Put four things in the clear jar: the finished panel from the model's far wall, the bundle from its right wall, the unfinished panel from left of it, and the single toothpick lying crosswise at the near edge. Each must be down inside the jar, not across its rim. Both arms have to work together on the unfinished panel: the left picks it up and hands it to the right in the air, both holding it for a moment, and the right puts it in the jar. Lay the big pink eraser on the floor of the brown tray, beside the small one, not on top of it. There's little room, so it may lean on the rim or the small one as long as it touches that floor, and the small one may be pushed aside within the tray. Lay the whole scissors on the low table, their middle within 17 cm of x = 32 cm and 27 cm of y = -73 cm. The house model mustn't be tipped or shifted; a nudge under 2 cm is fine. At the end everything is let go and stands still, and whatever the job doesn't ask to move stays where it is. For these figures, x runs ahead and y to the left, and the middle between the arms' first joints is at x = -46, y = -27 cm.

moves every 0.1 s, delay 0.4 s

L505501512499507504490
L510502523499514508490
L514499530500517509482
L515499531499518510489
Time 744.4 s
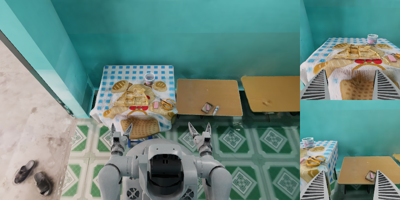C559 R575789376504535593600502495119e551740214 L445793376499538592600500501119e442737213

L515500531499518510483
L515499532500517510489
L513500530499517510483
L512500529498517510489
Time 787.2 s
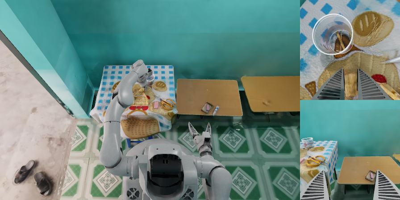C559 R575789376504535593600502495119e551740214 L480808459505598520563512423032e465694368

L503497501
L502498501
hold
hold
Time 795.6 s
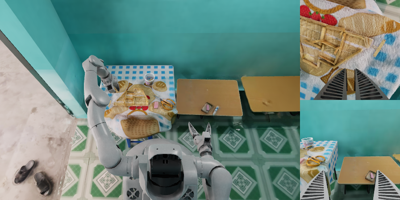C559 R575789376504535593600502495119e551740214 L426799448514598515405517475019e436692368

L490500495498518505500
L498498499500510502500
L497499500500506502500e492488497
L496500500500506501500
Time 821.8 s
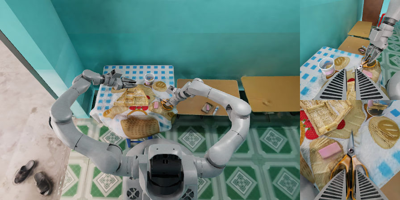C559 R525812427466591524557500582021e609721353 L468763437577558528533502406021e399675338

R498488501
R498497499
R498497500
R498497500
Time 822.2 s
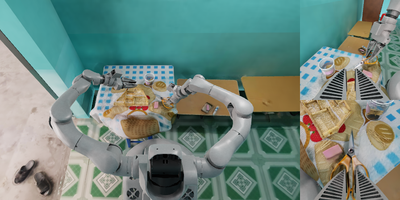C559 R526803427467591523557500582021e609717353 L468763437577558528533502406021e399675338

R498497500
R498498500
hold
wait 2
R515499503500508501490
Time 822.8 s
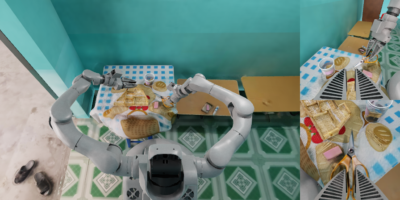C559 R525802427467591524557500582021e609716353 L468763437577558528533502406021e399675338

R530499506500515501490
R529503505500513499490
R529504504500512499490
R533502506500516500490
R528502506500513500490
R527502507500513499490
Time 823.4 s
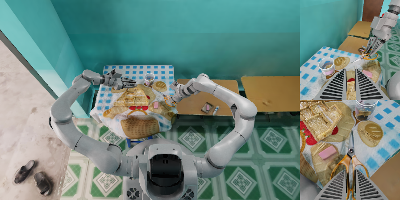C559 R531800428469591528567501574021e612716351 L468763437577558528533502406021e399675338

R532502508500516500490e512497488
R528502508501512500490e510497490
R529502510501512499490
R532506509500516499490
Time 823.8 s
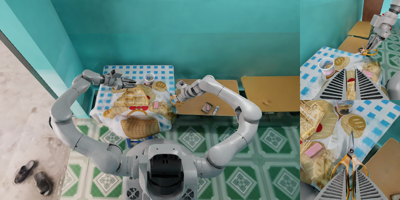C559 R542801430474591532579501561021e616717346 L468763437577558528533502406021e399675338

R525507507500512499490
R524512508500511500490
R530520508500514500490
R524517505500510499490
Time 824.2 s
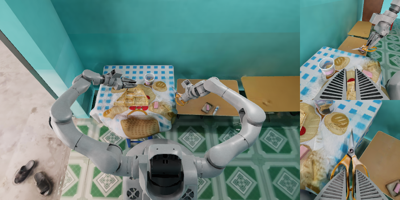C559 R553801432481591536589501545021e620717343 L468763437577558528533502406021e399675338

R520520505499509499490
R523527508499512500490
R519524505499509500490
R516526505499508499490
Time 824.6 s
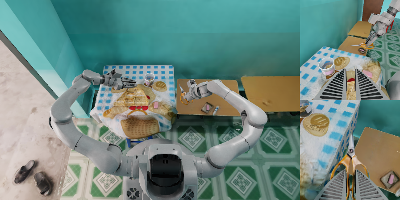C559 R563804436487591540595500531021e622718340 L468763437577558528533502406021e399675338

R517532508499509499490
R516533506499508499490e496518500
R514534506500506499490e495520500
R513537508500506499490
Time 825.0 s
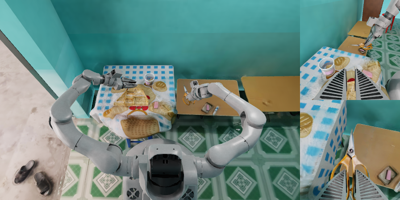C559 R569811439491591541598501519021e622722339 L468763437577558528533502406021e399675338

R511540508499506500490
R507526505499504500490
R508528503499504499490
R509534507500505499490
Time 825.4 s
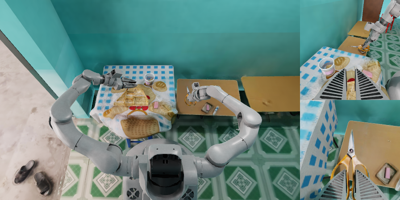C559 R574822442496591541600500509021e620727340 L468763437577558528533502406021e399675338

R511541507500505499490
R508529503499503499490
R508529503499504499490
R509534507500505499490e485522503
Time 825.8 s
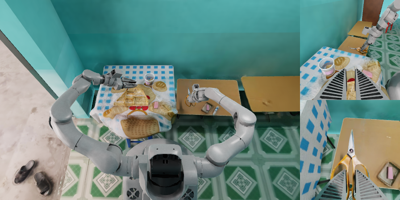C559 R577832446498591542600501502021e617732342 L468763437577558528533502406021e399675338

R511541507499505499490e481526503
R506530502499503500490
R505529501499503499490
R507530506500504499490
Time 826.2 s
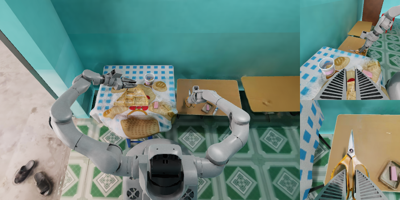C559 R580843450501591542600501496021e612737344 L468763437577558528533502406021e399675338

R507532505500503499490
R505523501
R504520498
R504519498
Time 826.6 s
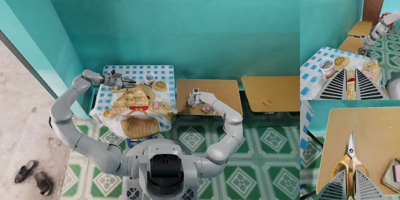C559 R582855452503591541600501491021e606744345 L468763437577558528533502406021e399675338

R504520497
R503517498
R504515497500501499490
R504510497
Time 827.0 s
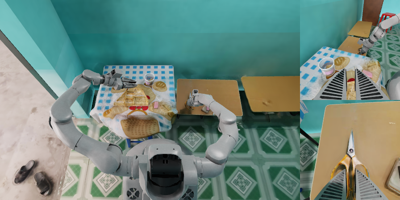C559 R583862454503591541599501489021e601748347 L468763437577558528533502406021e399675338

R504509497
R504509498
R504510497
R504510497
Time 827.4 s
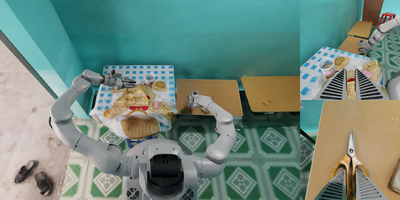C559 R583867454504591541599501488021e598750347 L468763437577558528533502406021e399675338

R504508497
R504507497
R504507498
R504506498500499499514
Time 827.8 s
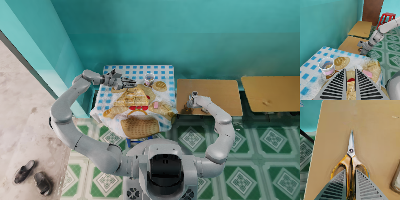C559 R583869454504591541599502488021e596751347 L468763437577558528533502406021e399675338

R504505497500499499512
R505505497500500498511
R505505497
R504504497
